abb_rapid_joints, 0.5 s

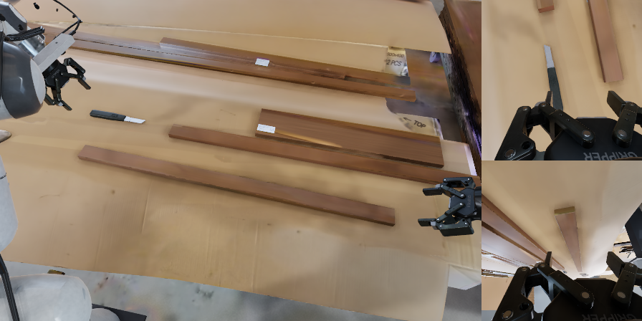R joints 68 -46 -100 -146 -4 139 -101, 423 -379 128, 16 69 -70, -96 26 4, 88. L joints 17 43 21 -79 -34 102 -31, 603 618 137, 0 -41 -91, -97 21 -9, 88. Camera 6 -20 812, 56 12 -82, 20 -98 -1
T_ROB_R: MoveAbsJ [67.9,-46.2,-99.8,-146.4,-3.8,139.4,-101.1], vmax, fine, tool0;
T_ROB_R: g_MoveTo 87.9;
T_ROB_L: MoveAbsJ [17.0,42.7,21.1,-79.3,-33.8,101.9,-30.6], vmax, fine, tool0;
T_ROB_L: g_MoveTo 88.3;

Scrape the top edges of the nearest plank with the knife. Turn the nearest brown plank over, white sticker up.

T_ROB_R: MoveAbsJ [76.9,-52.5,-107.8,-138.6,-6.8,133.5,-107.8], vmax, fine, tool0;
T_ROB_L: MoveAbsJ [25.5,61.0,18.0,-50.9,-37.5,89.2,-42.0], vmax, fine, tool0;
